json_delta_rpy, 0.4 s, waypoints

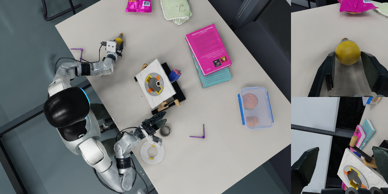R 307 -165 216, 100 3 2, 2 -17 -99, 83. L 347 320 23, 71 64 -29, 68 -73 6, 39. Camera 157 -260 1229, 12 20 -97, 85 -53 0

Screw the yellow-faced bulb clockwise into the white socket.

{"right": {"position": {"x": 0.5, "y": -0.8, "z": 0.6}, "rotation": {"roll": -0.1, "pitch": -0.1, "yaw": 0.0}}, "left": {"position": {"x": -4.0, "y": -17.8, "z": 43.5}, "rotation": {"roll": 6.4, "pitch": 4.6, "yaw": -7.2}, "grip": 0.32}}
